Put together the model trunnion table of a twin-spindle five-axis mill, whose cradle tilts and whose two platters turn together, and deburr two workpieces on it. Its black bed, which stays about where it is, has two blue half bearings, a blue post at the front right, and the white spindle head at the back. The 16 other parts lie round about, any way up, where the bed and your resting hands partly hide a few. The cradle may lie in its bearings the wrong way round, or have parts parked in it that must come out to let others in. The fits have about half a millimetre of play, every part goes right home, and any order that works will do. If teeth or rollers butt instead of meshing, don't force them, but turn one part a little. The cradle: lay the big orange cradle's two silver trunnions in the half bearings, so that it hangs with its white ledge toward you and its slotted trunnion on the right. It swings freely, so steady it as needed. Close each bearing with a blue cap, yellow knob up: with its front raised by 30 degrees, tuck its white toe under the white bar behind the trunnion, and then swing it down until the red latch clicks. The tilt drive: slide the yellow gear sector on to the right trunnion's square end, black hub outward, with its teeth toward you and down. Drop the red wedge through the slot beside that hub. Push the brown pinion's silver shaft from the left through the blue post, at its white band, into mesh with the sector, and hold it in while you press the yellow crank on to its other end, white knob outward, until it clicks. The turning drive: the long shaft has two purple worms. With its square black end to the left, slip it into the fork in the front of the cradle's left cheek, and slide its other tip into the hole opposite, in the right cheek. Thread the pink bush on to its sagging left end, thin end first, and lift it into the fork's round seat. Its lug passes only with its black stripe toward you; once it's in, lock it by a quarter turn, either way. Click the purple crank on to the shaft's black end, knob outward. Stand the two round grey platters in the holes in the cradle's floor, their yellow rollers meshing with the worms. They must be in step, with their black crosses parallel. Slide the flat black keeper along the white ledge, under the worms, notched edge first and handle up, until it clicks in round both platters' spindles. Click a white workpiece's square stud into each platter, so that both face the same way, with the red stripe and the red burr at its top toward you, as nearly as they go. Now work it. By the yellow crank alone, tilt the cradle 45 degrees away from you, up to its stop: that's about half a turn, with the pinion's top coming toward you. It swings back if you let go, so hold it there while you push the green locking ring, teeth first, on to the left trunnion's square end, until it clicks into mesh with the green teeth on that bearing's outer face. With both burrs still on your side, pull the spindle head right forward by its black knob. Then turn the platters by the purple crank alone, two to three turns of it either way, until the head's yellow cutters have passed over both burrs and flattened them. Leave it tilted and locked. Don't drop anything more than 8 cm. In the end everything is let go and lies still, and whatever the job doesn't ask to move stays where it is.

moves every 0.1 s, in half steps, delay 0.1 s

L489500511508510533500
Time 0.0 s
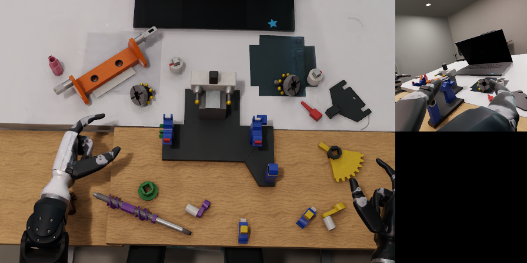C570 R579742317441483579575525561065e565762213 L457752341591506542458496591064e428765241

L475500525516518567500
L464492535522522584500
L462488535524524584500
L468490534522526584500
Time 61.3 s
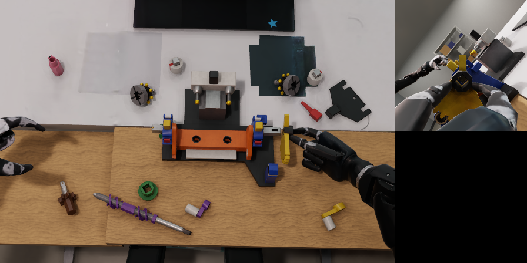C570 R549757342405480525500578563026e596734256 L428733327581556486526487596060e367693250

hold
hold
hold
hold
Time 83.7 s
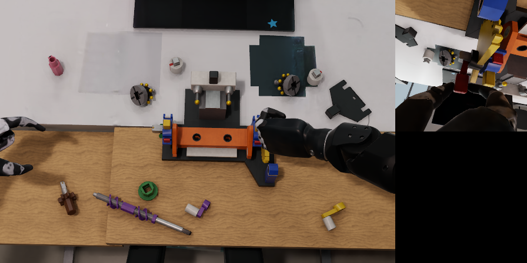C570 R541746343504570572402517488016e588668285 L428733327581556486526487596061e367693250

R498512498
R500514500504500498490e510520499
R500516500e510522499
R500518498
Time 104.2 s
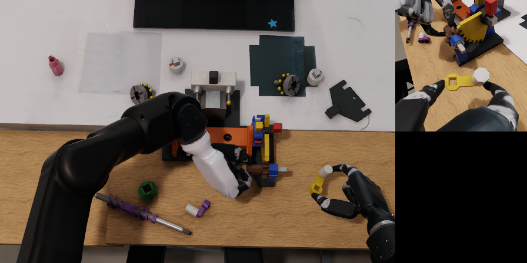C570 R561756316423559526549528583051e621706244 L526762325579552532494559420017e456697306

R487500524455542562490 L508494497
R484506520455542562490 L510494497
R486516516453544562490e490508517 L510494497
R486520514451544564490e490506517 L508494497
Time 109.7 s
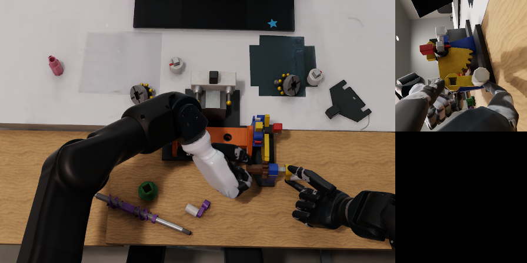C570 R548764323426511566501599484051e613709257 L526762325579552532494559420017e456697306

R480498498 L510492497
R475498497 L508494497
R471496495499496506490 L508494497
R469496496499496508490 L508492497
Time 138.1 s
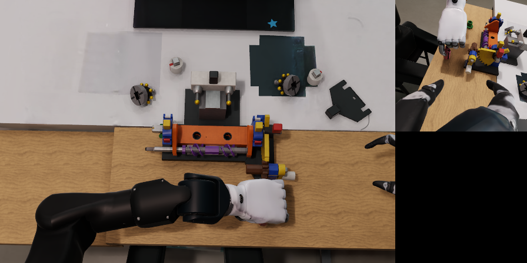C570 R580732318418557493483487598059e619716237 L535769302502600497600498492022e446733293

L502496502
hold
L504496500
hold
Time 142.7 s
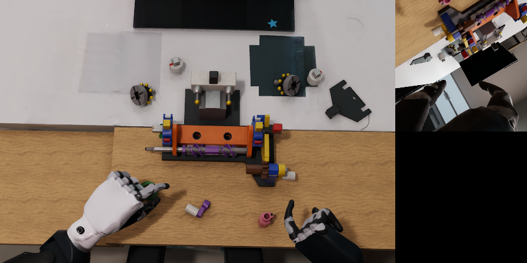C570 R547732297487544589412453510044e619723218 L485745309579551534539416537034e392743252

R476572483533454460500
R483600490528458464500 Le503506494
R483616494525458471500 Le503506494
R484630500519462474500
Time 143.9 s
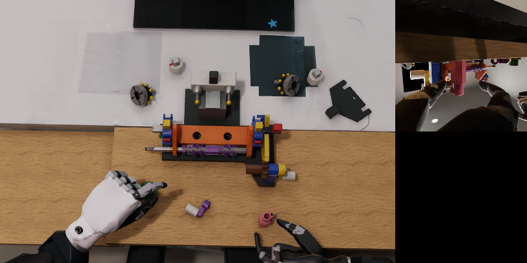C570 R538770296453525584413498451044e608736228 L484745309578552534539416538035e392744251

R497504512500504498500
R495504523500508498500
R493504527502510500500
R493502527502510502500
R494502519500508500500
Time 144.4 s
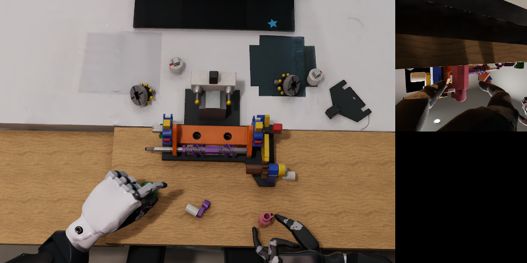C570 R537771299456525586411499455044e607738229 L484745309578552534539416538035e392744251

R493500511502506500500
R495498507502504500466
R496498502500502502466
R500500502500500500490
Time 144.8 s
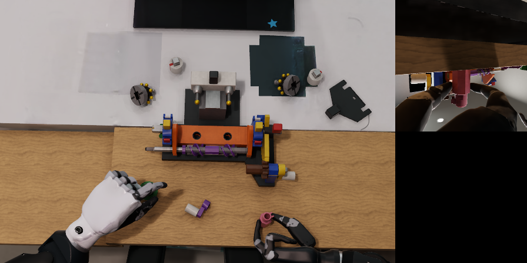C570 R536771301459525588409500458022e606739230 L484745309578552534539416538035e392744251

R500500502500500500490
R500498500500502500490
R500482500
R502468500
R504454500
R506448503
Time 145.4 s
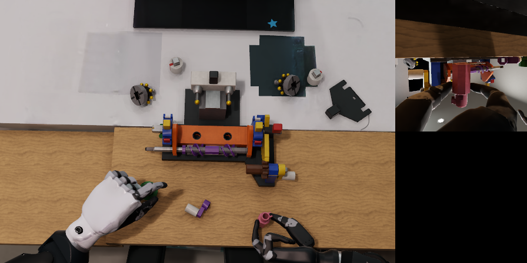C570 R535768301459526588409499458022e607738230 L484745309578552534539416538035e392744251

R504464503e524470511
R504482503e515478510
R504496500
R504496502
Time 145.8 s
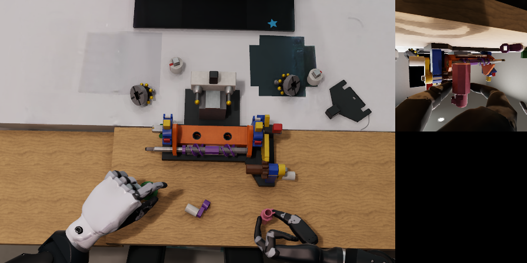C570 R536763301460525588409500459022e610734231 L484745309578552534539416538035e392744251

R502496502
R502496502
hold
hold
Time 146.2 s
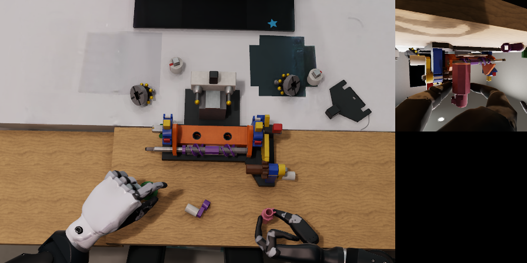C570 R536762301460525588409500459022e610734231 L484745309578552534539416538035e392744251

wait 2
R483498508474514521490 L527528509
R463498514447530543490 L552558516502502500500
R449498514438536550490 L558556517
R443500509436536552490 L551534518
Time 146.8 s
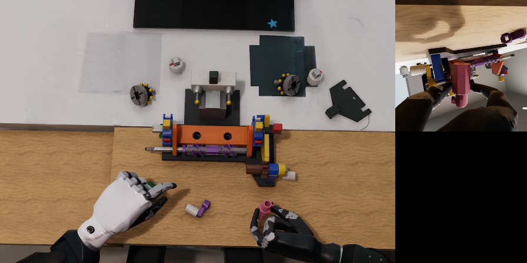C570 R533761304467539586406474476022e607736231 L489753311578553534540416537035e397748252

R443498509436536552490 L528510513
R443498509438534552490 L511498507
R443496511438534554490 L502494504
R443496511436536554490 L500496502
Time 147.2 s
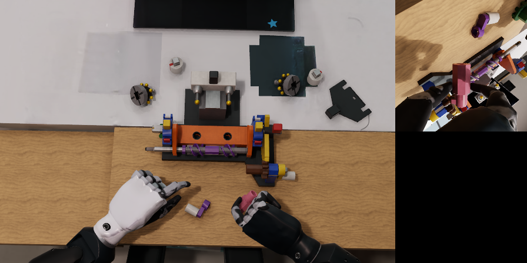C570 R524761308470565570422441521022e597746230 L494756313579552534540416537035e403751254

R441494511438536554490e424548503
R439492511440536556490e414544504
R441492513438536554490
R441488515438536554490
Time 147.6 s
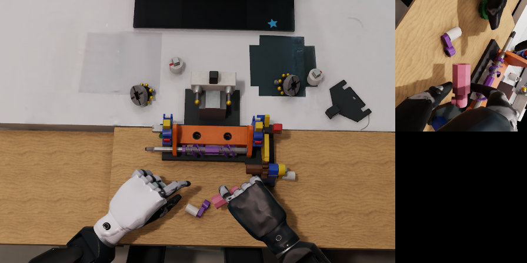C570 R515761311460579546457440567022e583754231 L494755313579552534539416537035e403751254

R443486515445532549490
R447486512453530546490
R459488511464524537490
R465488508471518530490
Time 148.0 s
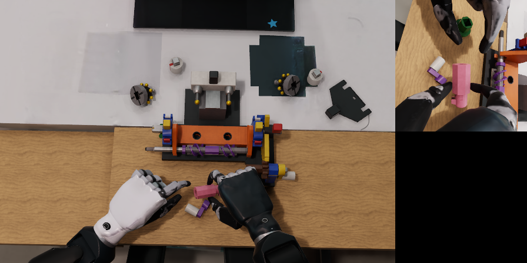C570 R507760314444578527491462592022e565760233 L494755313579552534539416537035e403751254

R478492505484510516490e435510494
R488492503497504506490e455506491
R494496501
R498504498
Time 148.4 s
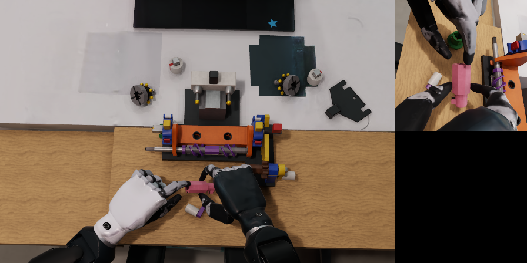C570 R504758315438575523500471596022e556762233 L494755313579552534539416537035e403751254

hold
hold
hold
hold
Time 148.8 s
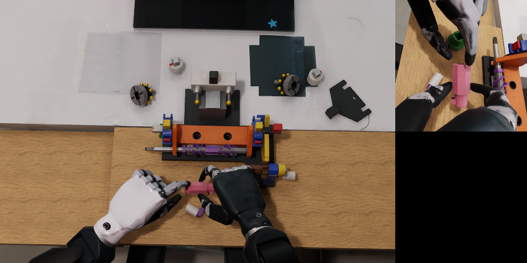C570 R503759315438575523501471596022e555762232 L494755313579552534539416537035e403751254

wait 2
L506504503
L511508507
L513508508500502500500
L515506506
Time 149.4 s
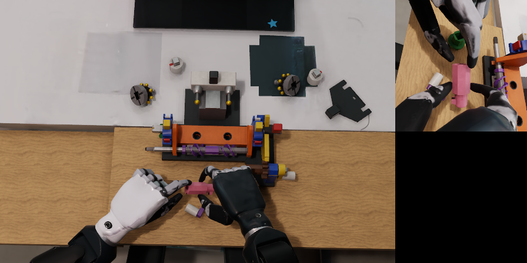C570 R503759315438575523501471596022e555762232 L495756314578552534540416537035e404751255

L515506506
L513506505
L510502503502502498500
L510498503
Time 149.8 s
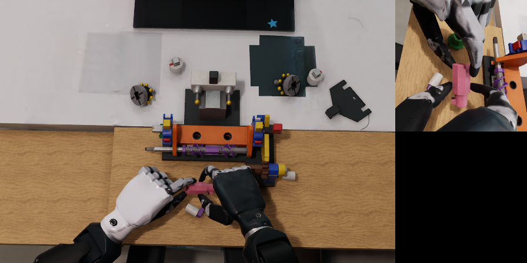C570 R503759315438575523501471596022e555762232 L497757315579551534540416536035e406752256

L506500503500502500469
L504500502500502500469
L502502500498500500489
L502502500498500500489
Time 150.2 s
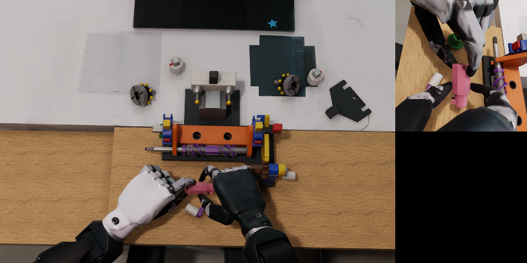C570 R503759315438575523501471596022e555762232 L498757315579551534539415535023e407752257

L502502500498500500489
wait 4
R500500500500500500523
R500498500500498500523
R500500500500500500514
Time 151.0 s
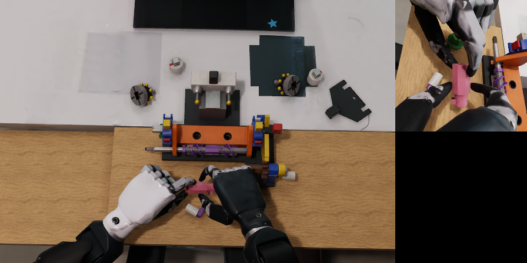C570 R504759315438575523501471596028e555762232 L498757315579551533539415535023e407752257

hold
hold
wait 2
R515482494
R531466488
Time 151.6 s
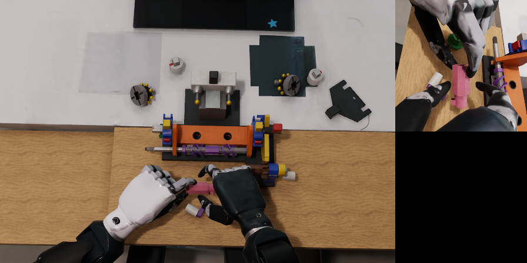C570 R504758315438575523501471596034e555762232 L498757315579551533539415535023e406752257

R549460490502500498500 L460488517483498492490
R562462495503502496500e516498498 L421478532466498482490
R594476511505504489500e536494500 L391472545459496479490
R618490522505506489500 L381476549457494479490
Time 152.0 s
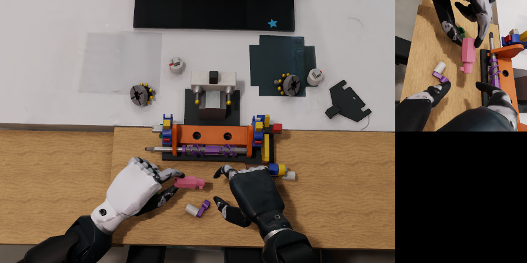C570 R513751313439575524500470595035e560761232 L490754319584548524531419550022e401748257

R636504528502508486500 L381492545455494479490
R641504531502510482500 L382506544455496479490
R635506532504508483500 L382528544453496479490
R628510529504508485500 L383540546453496481490
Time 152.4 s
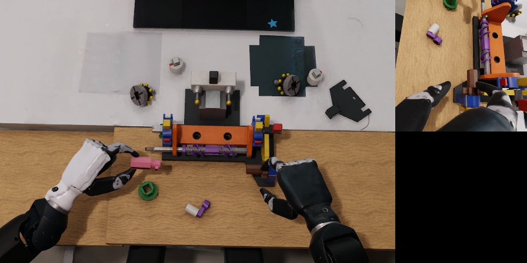C570 R536752317445579527501469595035e574758232 L468754328592538511516437576022e391741255

R593548519501506488500 L410538539462496484490
R558578511499504492500 L431528532472492483490e546564462
R515582506 L490516515484494486490
R493566507 L531508504495496493490
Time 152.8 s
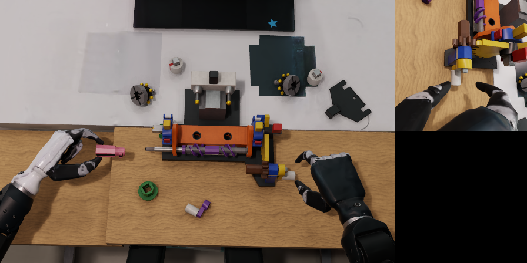C570 R551760322452582531502466594035e582755230 L452760335595531504510457590022e393745251

R485532506 L532500498
R490510501 L516496498
hold
hold
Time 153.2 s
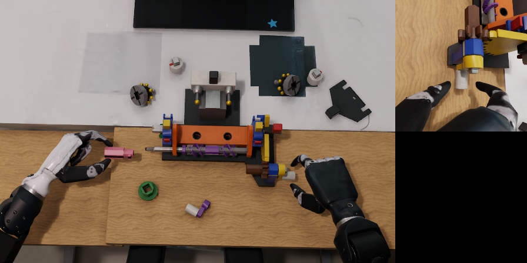C570 R550766323452583529502468595035e581756229 L457762335596529503509459591022e396748250

hold
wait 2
R496506502
R494510503
R490514503
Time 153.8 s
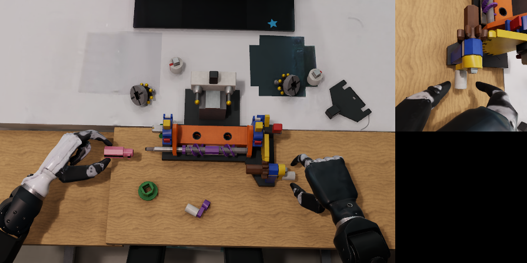C570 R550766323452582530502467594035e580756229 L457761335596529504509459591022e396748250

R492512503
R493510505
R495508507
R495504505500500500463
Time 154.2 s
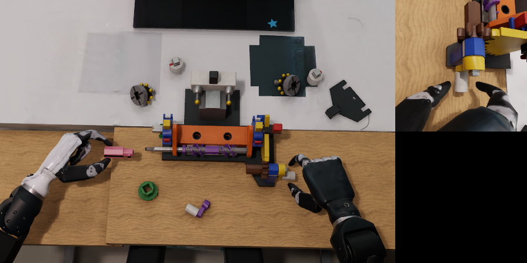C570 R549768324452583530503468595035e579757229 L457761335596529504509459591022e396748250

R496500502500498500463
R496498502502498500489
R498498502502500500489
R498498502500500500489
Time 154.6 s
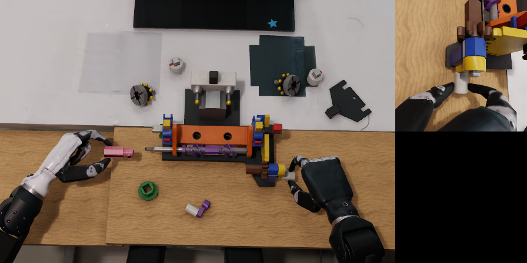C570 R549769324452583530503467594016e579757230 L457761335596529504509459591022e396748250

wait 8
R499496510
R503492522502500500490
R504486530
R504480530504502502490
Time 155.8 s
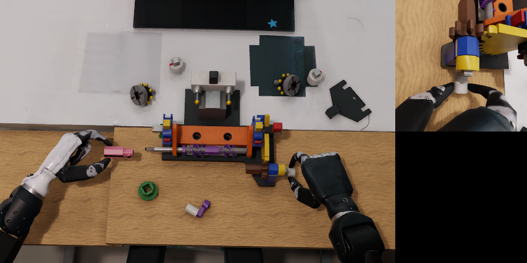C570 R549769326453583530503467595016e579756232 L457761335596529504509459591022e396748250

R503474528
R501472526
R501466524
R501462522504500502490
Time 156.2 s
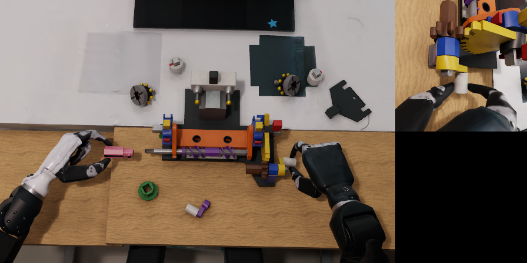C570 R549765331453583531503467594016e579755236 L457761335596529504509459591022e396748250

R500462514
R499460510
R498460502
R498460496502498502490
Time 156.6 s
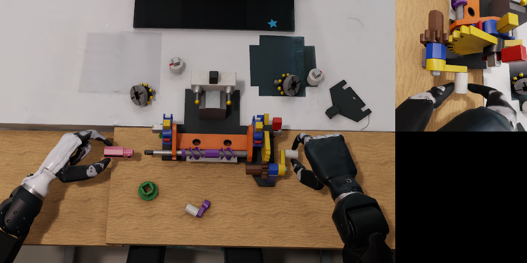C570 R549760333453583531503467594016e580754240 L457761335596529504509459591022e396748250

R499468492
R499478490500498502490
R501486488
R502486486500500502490
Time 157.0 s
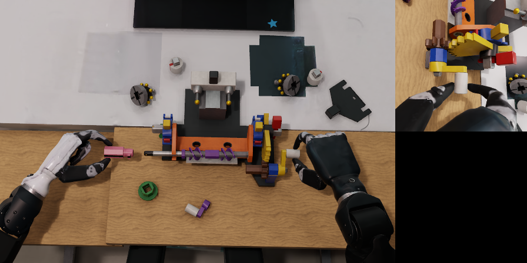C570 R549756331453583530502467594016e581753240 L457761335596529504509459591022e396748250

R501492488
R501496492
R502498496
hold
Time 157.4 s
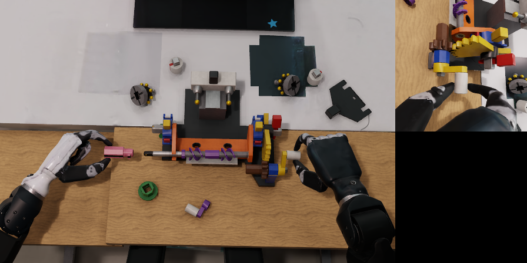C570 R549754330453583530502467594016e581753240 L457761335596529504509459591022e396748250

hold
L506502499500500498490
L512504499501500494490
L514504498501500494490
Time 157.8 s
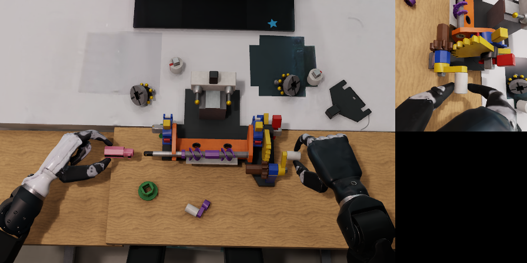C570 R549754330452583530502467594016e581753239 L457761335596528504508459591022e397748250

L514504500501502494490
L514504500501502492490e528520497
L514504500499500492490e530524494
L512502499
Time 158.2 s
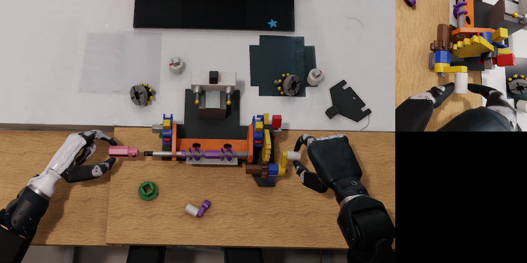C570 R549754330452582530502467594016e581753239 L459761336597523504506457590022e400751250

L505504495
L502504496
L500504496
L500504498
L502502498
hold
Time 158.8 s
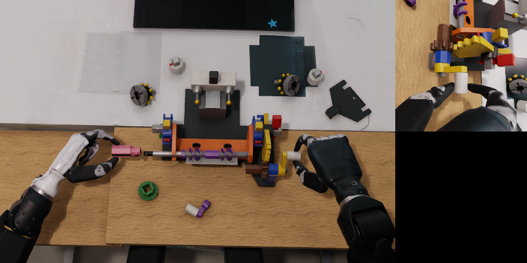C570 R549754330452582530502467594016e581753239 L460762335598522505505457590022e402752250

hold
L502504496500502500490
L503506494498504500490
L502502496
hold
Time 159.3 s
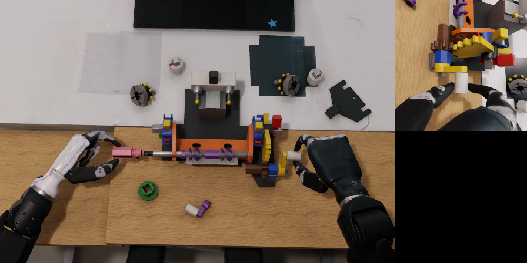C570 R549754330452582530502467594016e581753239 L461762335597522503507458590022e402752250

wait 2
L502500500
hold
L506500499
L506498499
L510498499
L512498501e520514496
L514498500e524516495
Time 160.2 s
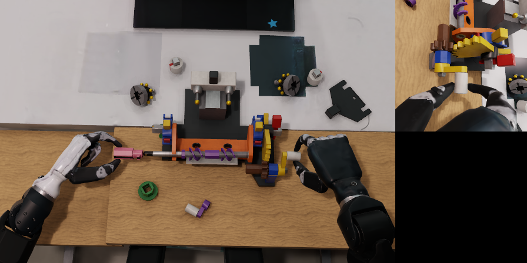C570 R549754330452582530502467594016e581753239 L462762335597522502507458591022e403753249

L514496500
L508498499
L504500500
hold
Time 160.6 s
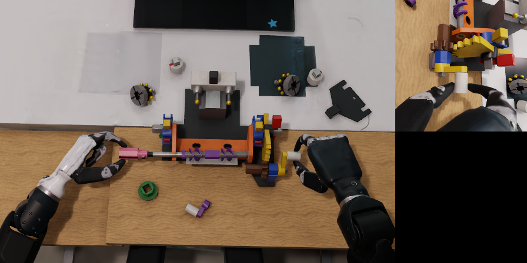C570 R549754330452582530502467594016e581753239 L464762334598522502507458591022e405754249

hold
L510500501
L520498502
L528498501502502500490
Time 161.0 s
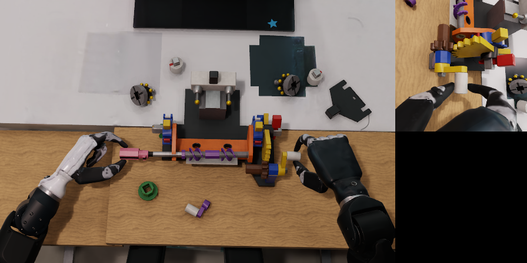C570 R549754330452582530502467594016e581753239 L465762334597522502507459591022e406755249

L528496501
L528496501
L528496501e522512501
L522496499e520510500
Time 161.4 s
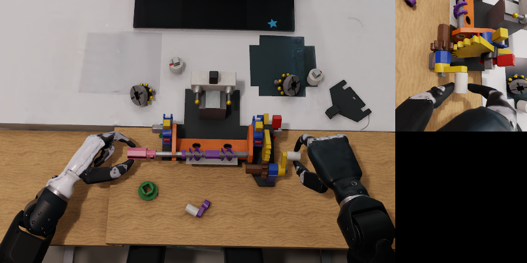C570 R549754330452582530502467594016e581753239 L469762335597522503507458590022e408756249

L520494500
L518494498
L520494500
L516494500
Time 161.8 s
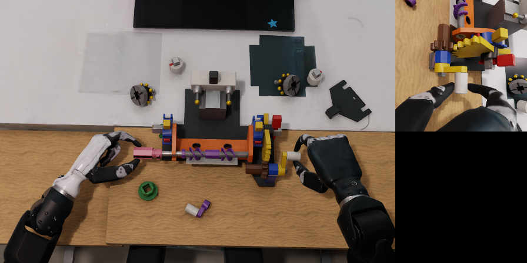C570 R549754330452582530502467594016e581753239 L471762335597522503507458591022e411757249

L520492500502502502490
L522492499
L518492500
L512494499
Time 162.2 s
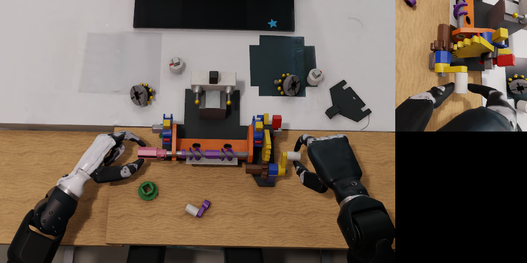C570 R549754330452582530502467594016e581753239 L473762335597524502508458591022e412758250

L508494499
L508494499
L508494499
L508494499
L506494499
L506496499
L504496500
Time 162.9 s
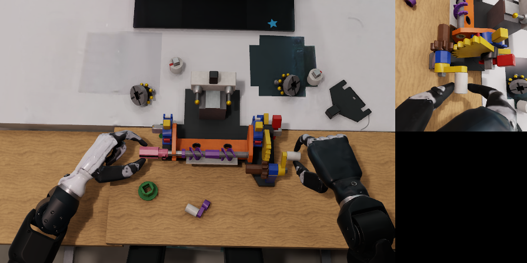C570 R549754330452582530502467594016e581753239 L474761335597524503508458590022e412758250

L504498500
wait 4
L504498498500498502490
L505498495498496504490
L507500495
L505502495
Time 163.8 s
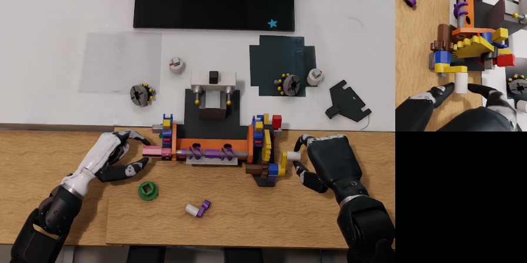C570 R549754330452582530502467594016e581753239 L476760335597525503508458590022e413758250

L508504497
L510502499
L506502499
hold
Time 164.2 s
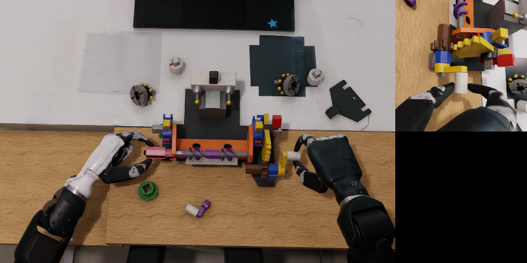C570 R549754330452582530502467594016e581753239 L478760334597525504507458591022e414758249

hold
L496502500
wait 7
L504500500
L512500501500502500490
L510500499
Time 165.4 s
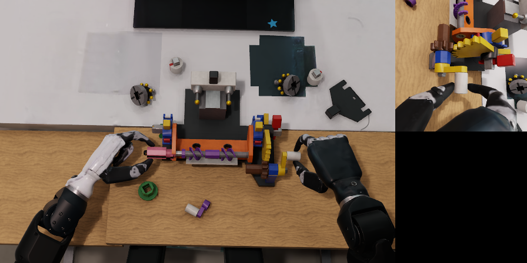C570 R549754330452582530502467594016e581753239 L478760334597525504507459591022e414758249

L514500498
L518500498
L516500498
L516498496498504498490
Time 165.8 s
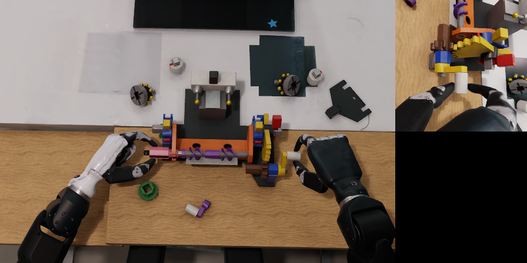C570 R549754330452582530502467594016e581753239 L479761334597525504507458591022e415759250

L518498496
L518498496
L513498494
L511500495
